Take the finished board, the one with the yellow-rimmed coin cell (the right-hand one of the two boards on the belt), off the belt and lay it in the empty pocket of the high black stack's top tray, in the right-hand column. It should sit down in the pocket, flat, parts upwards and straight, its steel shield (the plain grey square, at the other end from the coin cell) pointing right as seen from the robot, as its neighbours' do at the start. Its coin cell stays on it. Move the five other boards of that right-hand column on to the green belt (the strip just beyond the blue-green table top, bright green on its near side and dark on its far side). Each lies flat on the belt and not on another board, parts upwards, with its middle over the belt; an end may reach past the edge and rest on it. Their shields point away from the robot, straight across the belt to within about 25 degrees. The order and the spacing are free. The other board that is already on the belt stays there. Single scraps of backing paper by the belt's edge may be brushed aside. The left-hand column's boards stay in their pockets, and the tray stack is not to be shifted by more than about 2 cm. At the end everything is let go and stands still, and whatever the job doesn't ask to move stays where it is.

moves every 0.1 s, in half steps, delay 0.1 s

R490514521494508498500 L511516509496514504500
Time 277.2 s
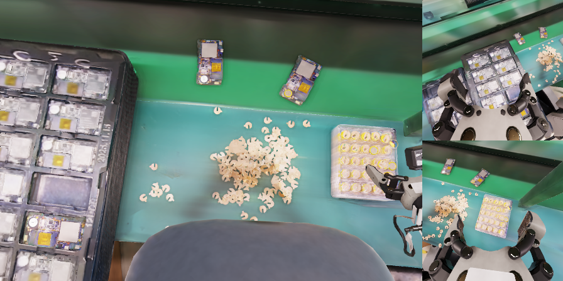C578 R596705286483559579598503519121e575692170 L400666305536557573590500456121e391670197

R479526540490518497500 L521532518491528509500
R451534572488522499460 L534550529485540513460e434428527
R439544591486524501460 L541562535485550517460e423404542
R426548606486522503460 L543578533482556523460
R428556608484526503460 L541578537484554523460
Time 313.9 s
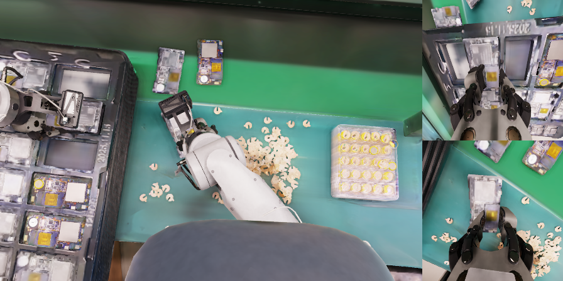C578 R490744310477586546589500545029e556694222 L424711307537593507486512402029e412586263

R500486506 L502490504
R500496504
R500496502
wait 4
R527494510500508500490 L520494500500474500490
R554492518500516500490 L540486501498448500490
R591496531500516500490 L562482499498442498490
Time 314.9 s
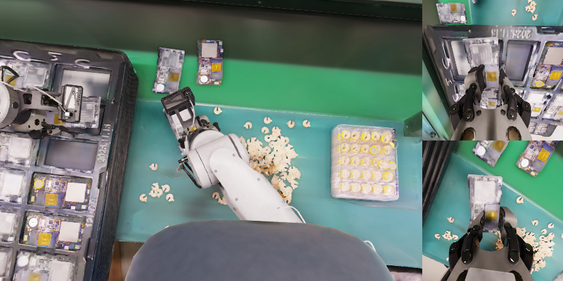C578 R495742313479585548592500540029e559694223 L427710308535593514506512401029e412583260

R613502535498514500490 L570482501500444500490
R634504542500514498490 L586486501498444500490e515476489
R636504546500512498490 L600488502498444500490e516486497
R636504544500514500490 L621494505500444496490
R634502542500514500490 L629500502498444498490
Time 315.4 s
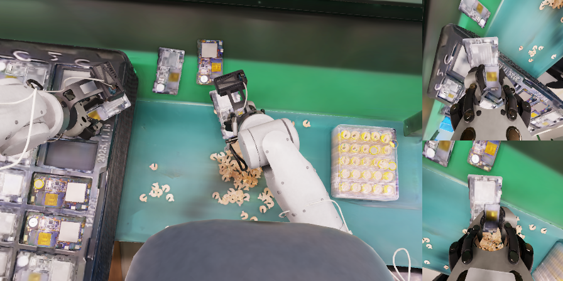C578 R526742323484586549595501530029e571694222 L449706310522592531559513420029e417579260

R631504536500514498490 L620520499496446498490
R629504536502516498490 L610534500498446498490e534556556
R629506532500518500490e530494500 L590552497498444498490e527580560
R629506530498518500490e526492504 L584560494498444494490
R627504530500518500490 L568572495498444496490
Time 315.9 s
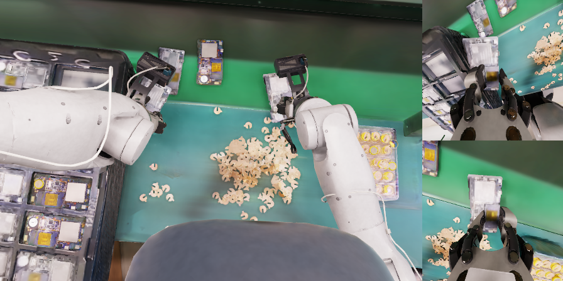C578 R557743331491586550598500517029e581692223 L473715312503592538592512464029e427593271

R627504530500518500490 L560578495496444496490
R629504530500518500490 L552588496496442498490
R629504530500518498490 L548590496498442498490
R618512527500518498490 L544600493498444496490e563614515
R606520526500516500490 L540606493498444498490e577604504
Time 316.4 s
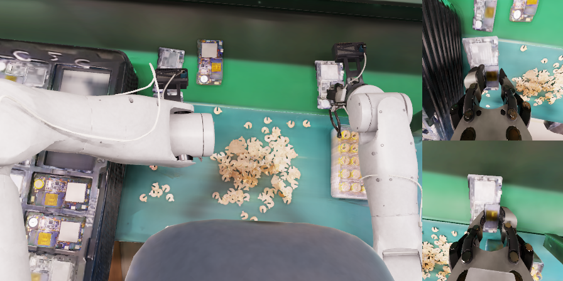C578 R588745339500586551600499502029e588688228 L485736312485593533598509517029e438620280

R573532516498510502490 L528588496500462500490
R549540510498508500490 L520574494498478500490
R520536504 L506552498498488500490
R504530500 L504534498e538508495
R498514500500500502514 L500516500500500500514e530492498
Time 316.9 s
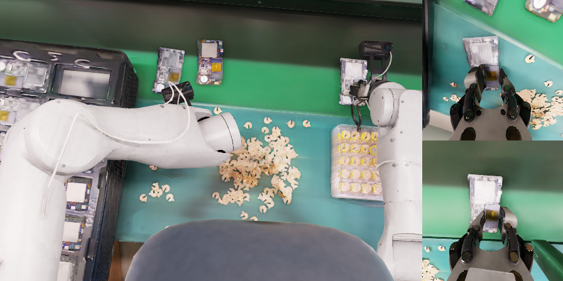C578 R600753342502586551600499496029e590685232 L490753311480594528592509537029e449635279

R498506498500500502512 L496502504502502504510
R498502500500500500509 L496500504502500502507
hold
hold
hold
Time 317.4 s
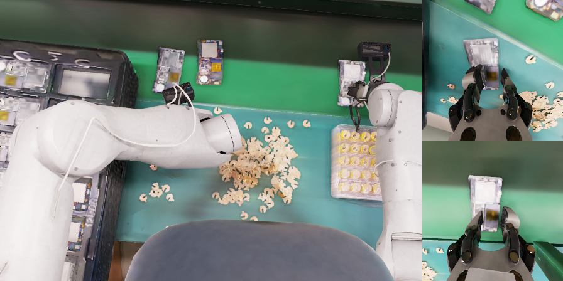C578 R600754341502586551600499496038e589685232 L490753312479593530593509536038e450631280

hold
R488484497500498500500 L494476496500504500500
R477464494 L490450495500510500500
R449462486502492500500 L472420496500530500500
R424470476502488502500 L459402491502546502500e458374501
R397484468500486502500 L440398483502554502500e453360488
R383488465500484500500e461528469 L430398479502560504500
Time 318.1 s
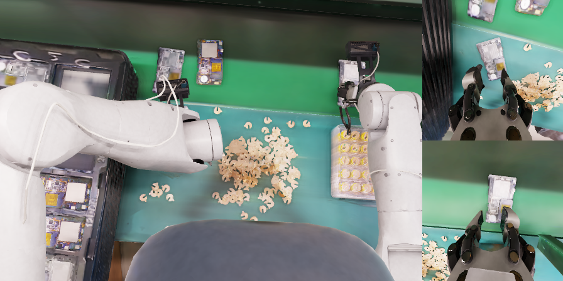C578 R585745338499586551600500503038e587688227 L483734308490593535599509505038e441612278

R375492464500484500500e456526469 L416400472502558504500
R371494462500484502500 L413402465502558502500
R371494462500482502500 L406418449502556502500
R369494460498482502500 L403432437502556502500
R367494460498484502500 L404456423502556502500e432430423
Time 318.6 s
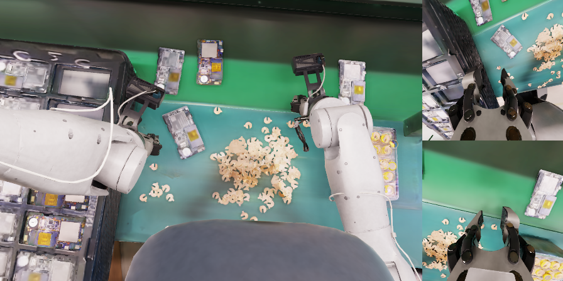C578 R551743328491586550598500519038e577694221 L460712295512592537583510446038e425581264

R365496460500482502500 L403472419502556502500e444446430
R365498460500482502500 L409488407500554502500
R367498460500482500500 L409494409502554502500
R369496460500482500500 L410502401500556502500
R373496462500484502500 L406504401500554502500
